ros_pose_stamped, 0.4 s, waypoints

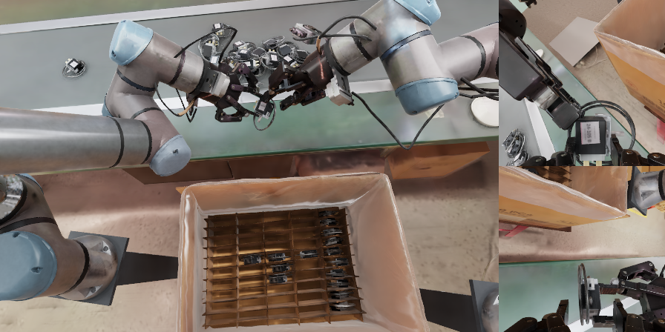R 415 65 221, -12 68 -72, -15 71 69, 52. L 415 109 198, 12 -70 -70, -81 33 -48, 39. Camera 50 52 737, 35 10 -93, 12 -99 -6
right_pose: {position: {x: 0.4154, y: 0.0655, z: 0.2210}, orientation: {x: 0.090, y: -0.923, z: -0.372, w: 0.027}}
right_gripper: {position: 0.0519}
left_pose: {position: {x: 0.4150, y: 0.1093, z: 0.1976}, orientation: {x: 0.448, y: -0.806, z: 0.365, w: 0.126}}
left_gripper: {position: 0.0390}

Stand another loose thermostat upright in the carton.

right_pose: {position: {x: 0.4153, y: 0.0725, z: 0.2127}, orientation: {x: 0.093, y: -0.925, z: -0.368, w: 0.028}}
right_gripper: {position: 0.0117}
left_pose: {position: {x: 0.4148, y: 0.1095, z: 0.1972}, orientation: {x: 0.448, y: -0.806, z: 0.364, w: 0.126}}
left_gripper: {position: 0.0000}
